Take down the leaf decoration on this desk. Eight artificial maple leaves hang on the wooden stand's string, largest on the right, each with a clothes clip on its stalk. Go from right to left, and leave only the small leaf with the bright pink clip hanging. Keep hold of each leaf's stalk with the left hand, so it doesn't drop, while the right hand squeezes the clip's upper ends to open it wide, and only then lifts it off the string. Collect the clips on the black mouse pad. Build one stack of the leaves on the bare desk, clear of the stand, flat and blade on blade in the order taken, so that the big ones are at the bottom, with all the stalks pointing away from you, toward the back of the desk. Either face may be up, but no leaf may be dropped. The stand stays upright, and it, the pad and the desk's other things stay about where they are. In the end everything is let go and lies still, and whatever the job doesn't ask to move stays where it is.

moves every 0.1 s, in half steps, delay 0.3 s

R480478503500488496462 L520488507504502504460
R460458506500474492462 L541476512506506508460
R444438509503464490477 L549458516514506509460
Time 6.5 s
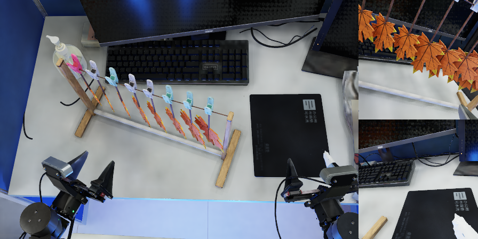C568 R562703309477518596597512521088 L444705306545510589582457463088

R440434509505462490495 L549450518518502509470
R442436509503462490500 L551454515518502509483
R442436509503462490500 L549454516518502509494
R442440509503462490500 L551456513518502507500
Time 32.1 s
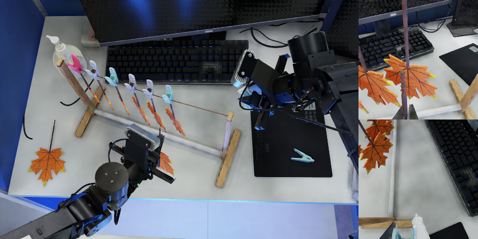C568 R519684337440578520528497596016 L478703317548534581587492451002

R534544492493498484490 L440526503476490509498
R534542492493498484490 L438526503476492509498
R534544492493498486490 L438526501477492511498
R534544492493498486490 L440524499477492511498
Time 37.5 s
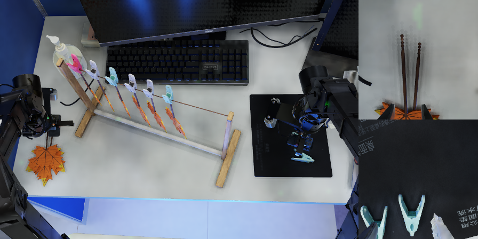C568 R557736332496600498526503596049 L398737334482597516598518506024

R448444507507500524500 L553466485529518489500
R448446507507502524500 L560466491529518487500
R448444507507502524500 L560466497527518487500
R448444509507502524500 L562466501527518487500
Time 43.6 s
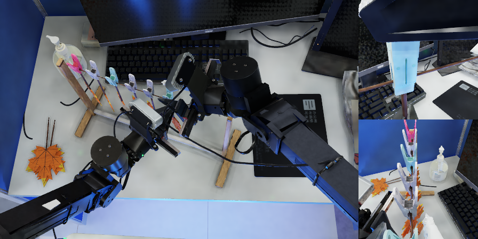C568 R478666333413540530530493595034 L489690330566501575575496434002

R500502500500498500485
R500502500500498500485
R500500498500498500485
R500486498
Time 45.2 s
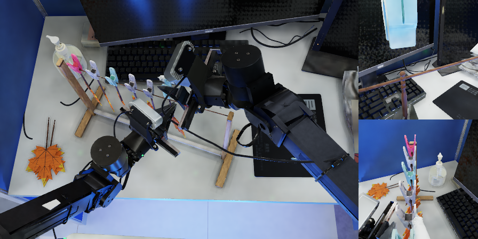C568 R478657333413540530530493595016 L489690330566501575575496434002

R517498513498500494490 L500518502
R534494530495500486490 L502534504
R550502536493500482490 L513532483
R553516527491500480490 L526532461492500504498
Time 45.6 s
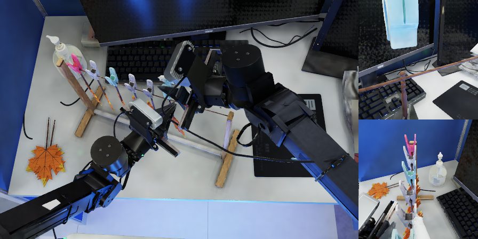C568 R478657334413541529529493595016 L489689330566500575575496434002

R553528515491498480490 L535530444492502506498
R553532511491498482490 L533508438
R552536507493498482490 L515502441
R552538505493498482490 L501500446
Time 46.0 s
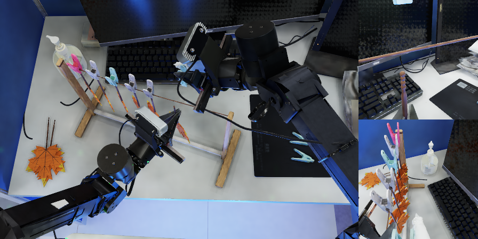C568 R488658341419551529530494595016 L493694324566501575575496434002

R550540501493498482490 L478508465494496504498
R548540498493498482490 L461518478488494507498
R548542496493498482490 L446532497481490511498
R548546498491498482490 L438542509473486515498
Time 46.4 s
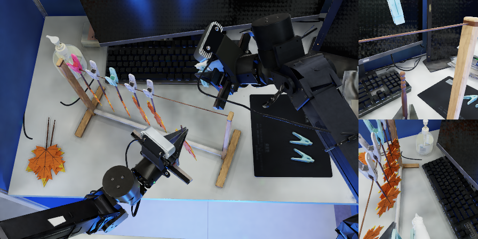C568 R498666343425561526529495595016 L494693314566500575575496434002

R550550497491498482490 L437550515471486515498
R550554495491500480490 L439552517469488516498
R548552494493500480490 L441546515469490514498
R548552494493500480490 L441542513471490513498
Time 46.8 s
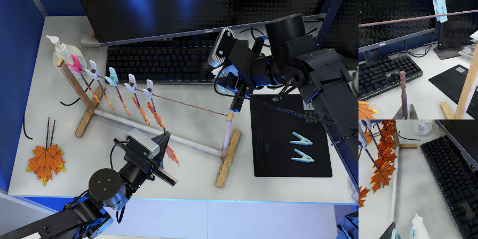C568 R506673343431569522527496596016 L482697316557515581582494443002

R548550494493500480490 L440544511471490513498
R550550493491500480490 L440542509469488514498
R548552494491500480490 L438540505469488514498
R548554492491500480490 L436540503471488513498
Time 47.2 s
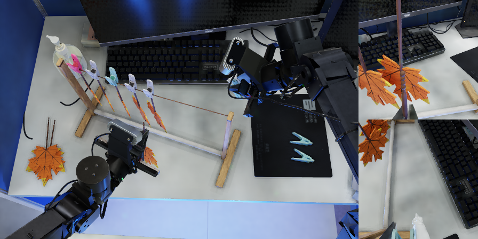C568 R514683343440577520527497596016 L469704320547533582588492453002

R548552492491500480490 L436540501471490513498
R548552494491498480490 L438536499471490511498
R548552494491498480490 L438536495471490511498
R550554493491500480490 L436536493471490513498
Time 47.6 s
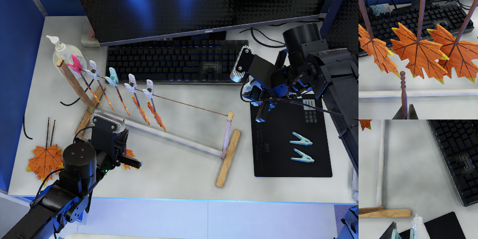C568 R523692342449584516527498596016 L455710323534551579593492465002

R550552493491500480490 L436536493471490513498
R550552493491500480490 L436534495471490511498
R548552494491500480490 L436534495471490511498
R548550496491500480490 L436532495471490511498
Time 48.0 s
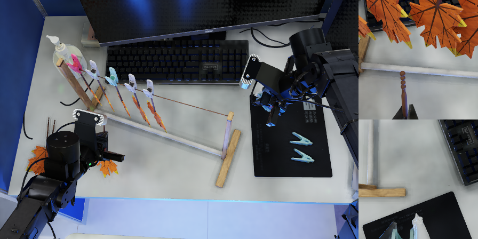C568 R530700342457589513527499596016 L443714324523565573597494475002

R548550498491498480490 L438532495471490511498
R548552498491498480490 L438532495471490511498
R548552498491500480490 L436532497471490511498
R546550500491500480490 L432530499471488513498
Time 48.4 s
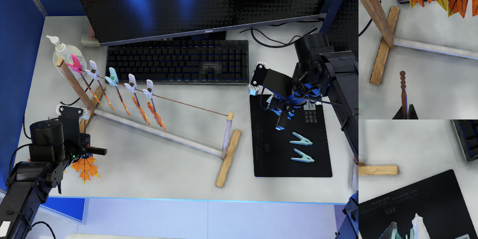C568 R540711342469595509527500596016 L428720325509579560599499487002

R546550500491500480490 L434530503471488513498
R546552498491500480490 L434530505471488513498
R546552498491500480490 L436532511471488511498
R544552500491500482490 L439532515471486511498
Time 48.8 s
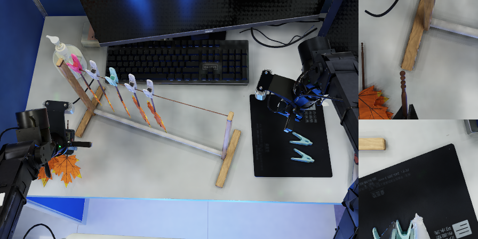C568 R548721343480598504527502596016 L414725327497589546600505496002

R542554500491500482490 L443534521471486511498
R540554500491500480490 L449536523471486511498
R528536497493498486490 L470526509478492507498
R522532495495498488490 L482528505480492507498
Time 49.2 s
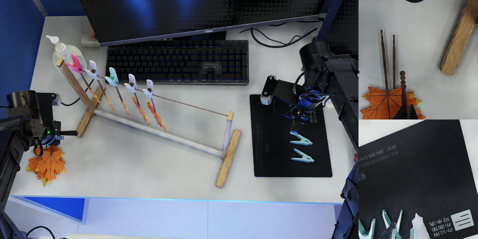C568 R555732344490599500527503596016 L402730333486595529599514504002

R520532495493500488490 L484532507480490507498
R522536495493500488490 L484536507480490507498
R518526493494500490490 L492526500486494503498
R512520493496500492490 L498522496490496503498
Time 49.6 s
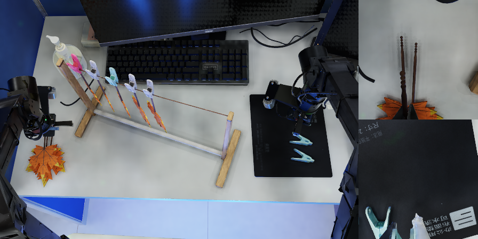C568 R559739345497600497527503596016 L396736337479596517598520508002

R510520494496500494490 L502522494490496501498
R510518492 L502522494492498500498
R508516492 L502520494492498500498
R508516492 L502518496494498502498
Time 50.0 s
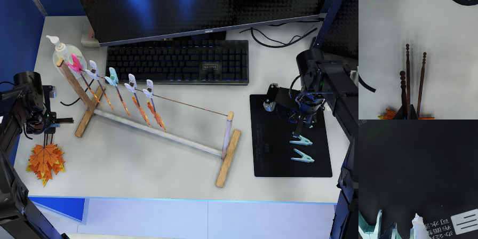C568 R561743345501600496527503596016 L394740339476597511597523510002

R508516492 L502518496494498502498
R508516492496500496490 L504518496494498500498
R508512492496500496490 L504514494
R507508490496500496527 L504508494496500500514
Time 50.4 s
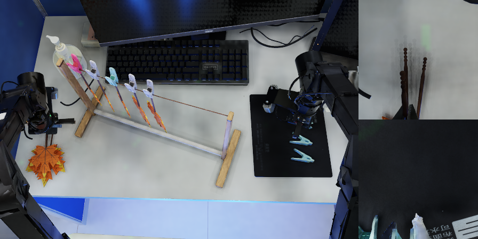C568 R561745345501600496527504596016 L394743339475596509597524510002

R505506490496500496527 L504504494496500500514
R505504490496500496519 L504504492496500500510
R505504490 L504504492
R505504490 L506504492
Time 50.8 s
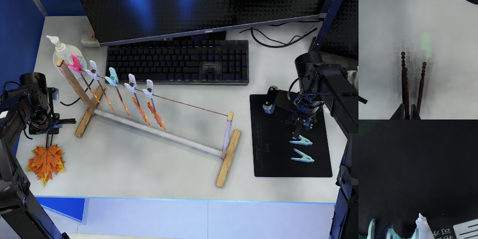C568 R562746345502600496527503596038 L394745340475596508596524511014

R504504492 L504502492
R502502494 L502502494
R502500496 L502502496
hold
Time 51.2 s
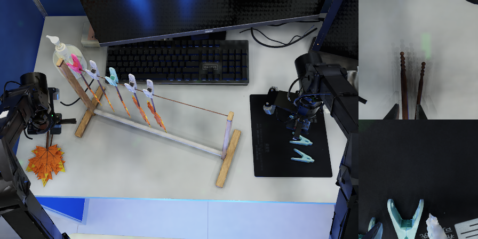C568 R562747345503600495527504596041 L394745339475597507596524510015

hold
hold
hold
R492474500502500504509 L506480494504502498509
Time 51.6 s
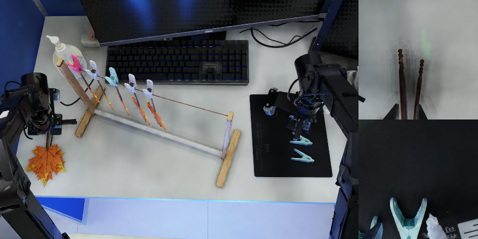C568 R562747344503600494527505596041 L394745339475597506596524510015

R484448501502500508509 L511460489506504498509
R468430502507500516500 L519446485516510493500
R456428502509500520500 L527448483523514489500
R450434501509500524500 L531454480525516485500
R448438501509500524500 L533458484527518487500
R446438503509500524500 L539460488529518487500
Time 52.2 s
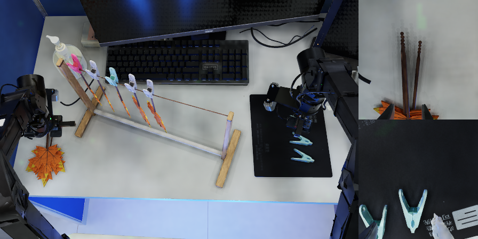C568 R560738344499600496527504596049 L397738335477597512597522509024

R444438503509500524500 L544462492529518487500
R444436503509500524500 L548462496529518485500
R444436503509502526500 L552462497529518485500
R444436501509502526500 L554462503529518487500
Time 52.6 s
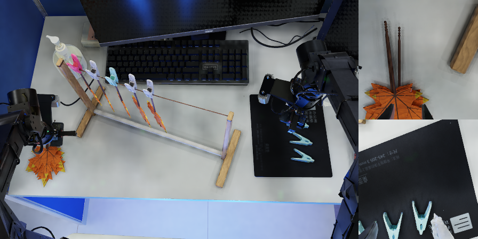C568 R549725344484599502526503597049 L404730329489594531599511502024

R444436501509500526500 L554464507529518487500
R442436503509500524500 L555464509531518486500
R442436503509500526500 L555462509531518484500
R444434501509500526500 L557460511531518484500
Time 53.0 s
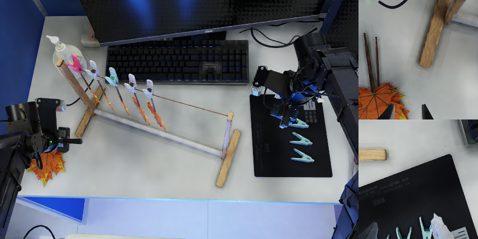C568 R540714345471596507526501597049 L413724327500588547600503493024

R444432501509500526500 L557460511529518485500
R444432501509500526500 L557460511529518485500
R444432501509500526500 L557460509531518484500
R444432503509500526500 L557460509531518484500
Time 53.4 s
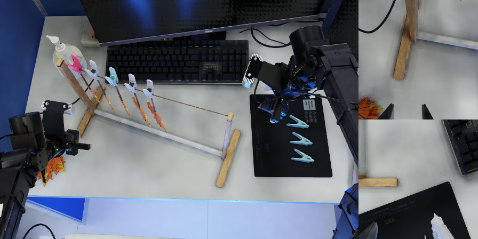C568 R531703345459590512526499596049 L423719327513579560598497483024

R442430503509500526500 L557458509531518484500
R442432501511500525500 L559456509531518484500
R442432499511500527500 L559454509531518484500
R440432499511498527500 L556452507531518484500
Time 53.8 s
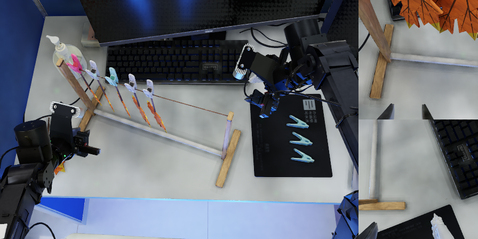C568 R522691346448584515527499596049 L432713327525566570596493472024

R438432499511498527500 L556452505531518484500
R436436493513500525500 L556452503531518484500
R433436491513500527500 L556452503533518484500
R431442489511498527500 L556450503533518484500
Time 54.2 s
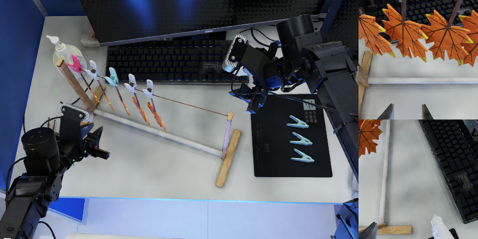C568 R512681345437575519527498596049 L442708326538552577592490461024

R431448489511498527500 L556448501533518484500
R429454484511500525500 L554448499533516484500
R429454482511500527500 L554448497533516486500
R429458482513500525500 L552446497533516486500
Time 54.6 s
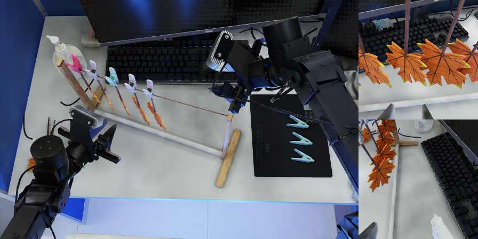C568 R500672343428565523528496596049 L452702326550535580586490451024

R437462485513500523500 L546450498531514486500
R455468490511502517500 L532460498523510489500
R464472494509502516500 L522464499520508491500
R468476492509502516500 L520470499516506493500
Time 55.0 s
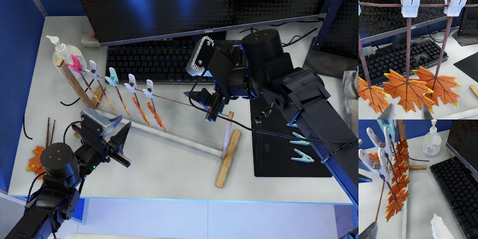C568 R488668338420554526528496596049 L462696325560517578580492441024

R467478490509500516500 L520474497514506493500
R474476493509500514500 L514476497514506495500
R478476497509500512500 L510478499512504495500
R482476497508502510500 L512478497512504495500
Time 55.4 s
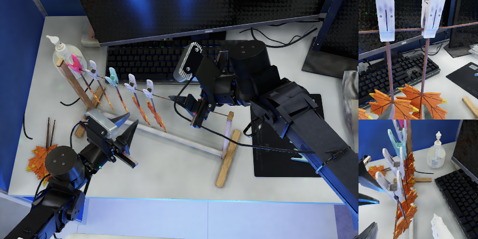C568 R482666335417548527529496596049 L466693324563509577577493437024

R482478495508502510500 L512480497510504496500
R484478495508500510500 L510480499510504496500
R484478497506500510500 L508480500510504496500
R488478497506500508500 L508482498510504497500
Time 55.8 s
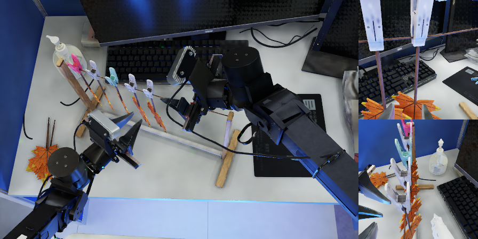C568 R479665334415544528529495595049 L467692324565506576576494435024

R492480498506500506500 L506484496508502498500
R496482500506500506500 L504486498508502498500
R496482500506500506500 L502486500506502498500
R496482500504500506500 L500486500506502500500
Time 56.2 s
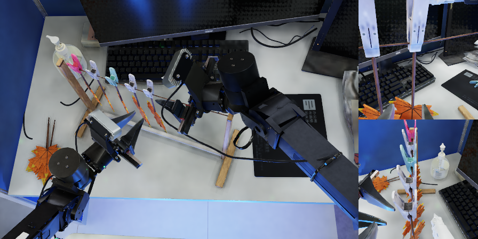C568 R477665333414543529529494596049 L468691324566503575575494434024

R496480500504500506500 L500488498506502500500
R498484500 L502488498
R498490500 L502490500
R498494500 L502494500
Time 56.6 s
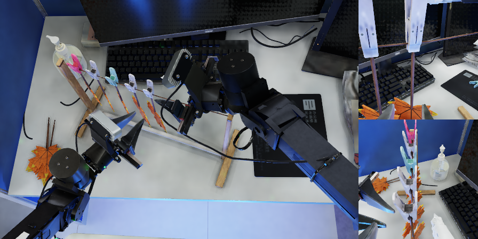C568 R477664333414541529529494595049 L468691324566503575575494434024

hold
hold
hold
R482504507500500500492 L517500517
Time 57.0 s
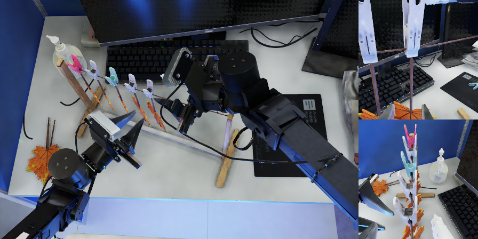C568 R477663333413540530530493595049 L469690324566501575575495434024

R467512512500500500492 L532500536
R459522518500500498495 L534498542
R463526520 L532496542
R479516515 L519498525
R487510511 L511498515
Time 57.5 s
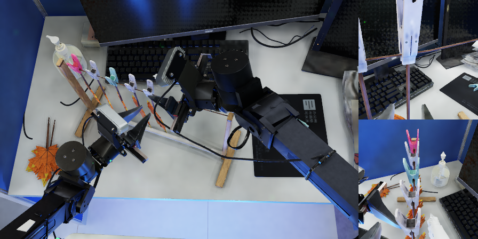C568 R472664335413540529528493596042 L474690329567502574574495433024

R489508511 L509498514
R490508506500502500492 L504500510500498500476
R496510504500502498492 L500502504500498500476
R500506504 L500500502500498500490
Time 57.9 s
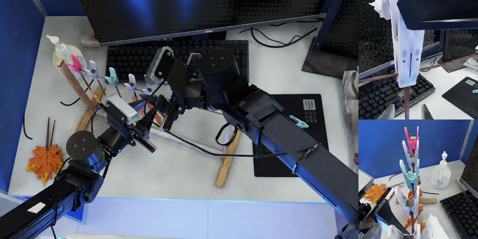C568 R468665336413539529528493596042 L477690333567501574574496433024

R500508504 L496500504
R500508504 L496500504
R500508504 L496500504
R500508502498502498465 L498500504
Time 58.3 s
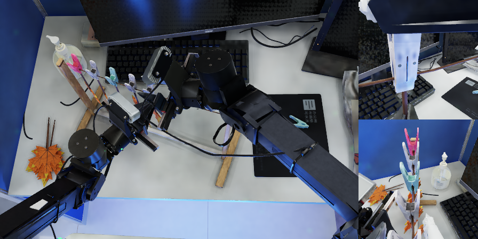C568 R467665336413539529529492595034 L478690333568501574574496433002

R500506502498500500465 L498500502
R500504500500500500481
R500504498498500500485
R500502498498500500485
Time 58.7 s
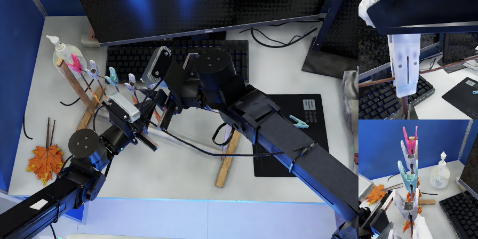C568 R467666337413540530530492595016 L478690333567501574574496433002

R500502498500500500485
R500488500
R500476500
R500470498
R500478498
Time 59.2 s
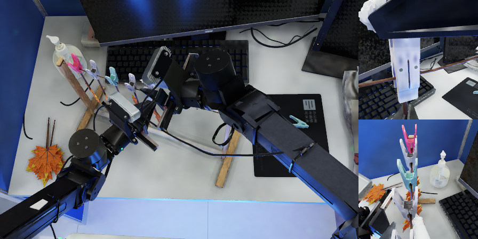C568 R467666337414540530530493595016 L478690333567501574574496433002

R500484500
R500486500
R500486500
R500486500
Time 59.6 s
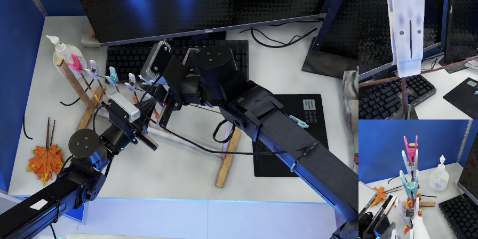C568 R467661337413540530530492595016 L477690334567501575575496434002

R500488500
R500494500
hold
hold
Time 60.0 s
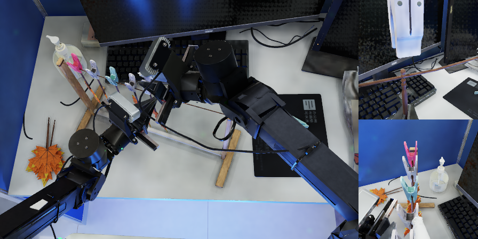C568 R467658337413540530530492595016 L477690334567501575575496434002

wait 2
R524494509498500494490 L502518502
R551488517495500486490 L502536504
R567496523493500482490 L513532483
R567510519491498480490 L524532461492500502498
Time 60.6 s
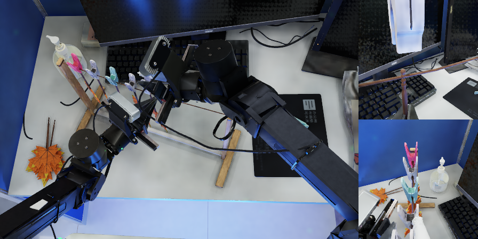C568 R468658337414541530529493595016 L478690334567500575575496434002

R565526513491496480490 L535532442490502504498
R565530511491496480490 L535506438
R563532511491498480490 L523500441
R561534509493498482490 L511502445
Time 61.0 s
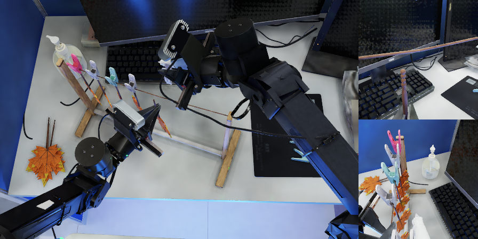C568 R481658343419551529530494595016 L481694328566501575575496434002

R558540507493496482490 L486508459496498504498
R559540509493496482490 L467514472492496504498
R556542507491496482490 L454528492482492509498
R556542505491496482490 L446538507475488513498
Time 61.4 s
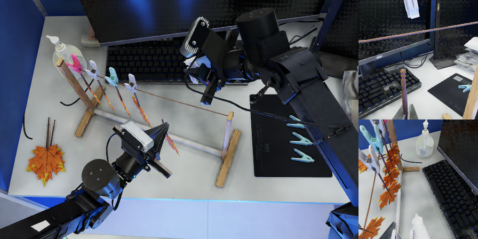C568 R493664346426562526530495595016 L483693318566501575575496434002

R554544505491496482490 L445544515469488516498
R554546505493498482490 L447542517469488516498
R554548505493498482490 L447544517469488514498
R556550507493498480490 L447544515469490514498
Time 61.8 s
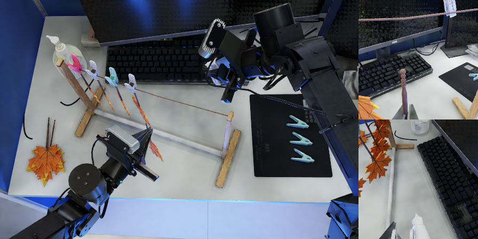C568 R503673348433571522528496596016 L472698319557515581582494443002

R556556507491498480490 L446542511469490514498
R554554505491498480490 L444538509471490511498
R554552505493500480490 L442538505471488513498
R554554503491500480490 L442538503471488513498
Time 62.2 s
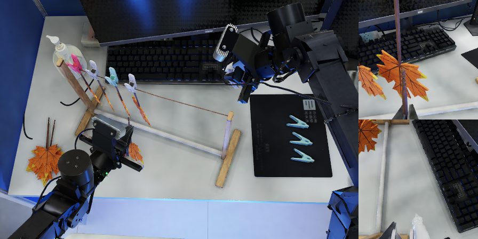C568 R513682350442579519527497596016 L460705323545535582589492455002

R554554503491498480490 L442538499469490514498
R554556503491498480490 L440536497469490514498
R556556503491498480490 L442534495471490511498
R554554501491498480490 L440534495471490511498
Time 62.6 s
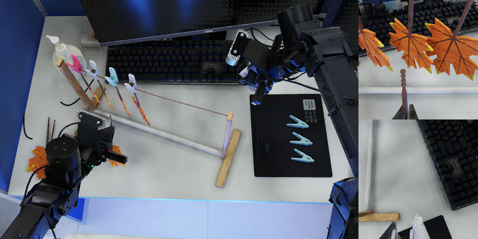C568 R522692352451586515527498596016 L446711326531554578594493467002

R554556501489500481490 L440532495471490511498
R554556501489500481490 L442532495471488511498
R554556499489498481490 L440532495471488511498
R554554499491498480490 L436532497471488513498
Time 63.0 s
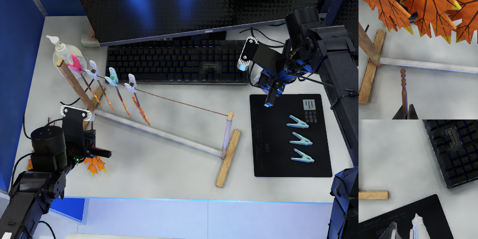C568 R532702354462592512527499596016 L433716326518570569598496479002

R552556499491498480490 L436530499471488513498
R552556501491500480490 L436530501471486513498
R552556503491500482490 L436530505471486513498
R552556503491500482490 L436530507471486513498
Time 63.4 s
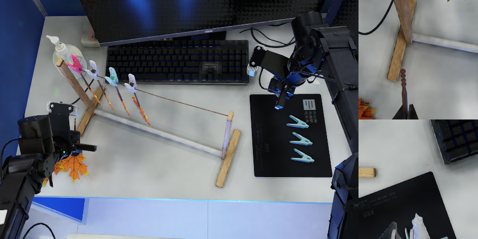C568 R541713355473596507527501596016 L420722327505583556599502489002

R550558501491498480490 L439530513471486511498
R548558500491498480490 L439530517469486512498
R546558500491498480490 L443534521469484512498
R544558500491500482490 L449536521471484511498
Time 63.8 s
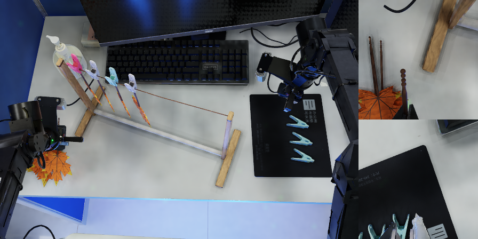C568 R551724356484599502527502596016 L407727330491591540599510500002

R530538496493500488490 L472526509480490507498
R526534497493500488490 L480526507482492507498
R524536497493498488490 L485532511482490505498
R522540495493498488490 L485536511482490505498
